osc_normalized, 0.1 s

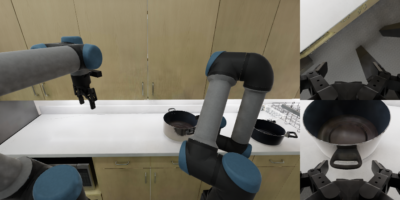R 514 -362 167, 68 12 -72, 17 -99 -1, 85. L 331 290 496, 2 -2 -100, -64 -76 0, 85. Camera -300 39 800, 91 -8 -41, -8 -100 0

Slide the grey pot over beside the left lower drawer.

[0.000, 0.000, 0.000, 0.000, 0.001, 0.006, -1.00, 0.000, 0.000, 0.000, 0.000, 0.000, 0.000, -1.00]
